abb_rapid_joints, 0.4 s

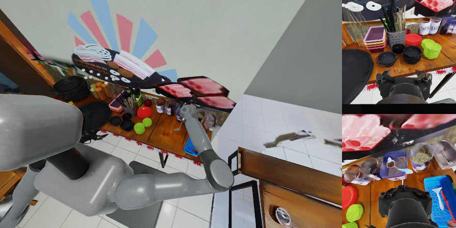R joints 36 24 -67 98 148 -32 53, 603 -293 221, 50 13 -86, -18 -95 -24, 3. L joints 116 -70 -72 -136 -24 34 31, 294 344 124, 78 -19 -59, -23 -97 0, 89. Camera 12 -367 1018, 58 20 -79, 33 -95 0
T_ROB_R: MoveAbsJ [35.5,23.9,-67.0,97.9,148.0,-32.3,52.8], vmax, fine, tool0;
T_ROB_R: g_MoveTo 2.7;
T_ROB_L: MoveAbsJ [116.4,-69.6,-72.5,-135.6,-23.9,34.4,30.7], vmax, fine, tool0;
T_ROB_L: g_MoveTo 89.4;

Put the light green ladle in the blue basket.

T_ROB_R: MoveAbsJ [67.0,37.0,-116.4,85.9,154.5,-41.5,30.4], vmax, fine, tool0;
T_ROB_R: g_MoveTo 0.0;
